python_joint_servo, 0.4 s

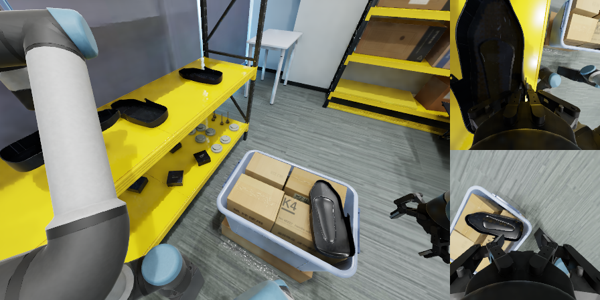R joints -216 -108 96 -78 -89 18, 363 -341 12, 1 1 -100, -81 -59 -1, 85. L joints -129 -101 67 -48 -93 46, 94 564 153, -4 -13 -99, 11 -99 12, 7. Camera -18 5 487, 62 34 -71, 49 -87 1
right.servo_j([-3.772, -1.892, 1.674, -1.356, -1.557, 0.317])
right.gripper.move(0.085)
left.servo_j([-2.244, -1.770, 1.163, -0.839, -1.621, 0.798])
left.gripper.move(0.007)

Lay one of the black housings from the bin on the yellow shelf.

left.servo_j([-1.766, -1.592, 1.014, -0.861, -1.534, 1.191])
left.gripper.move(0.000)
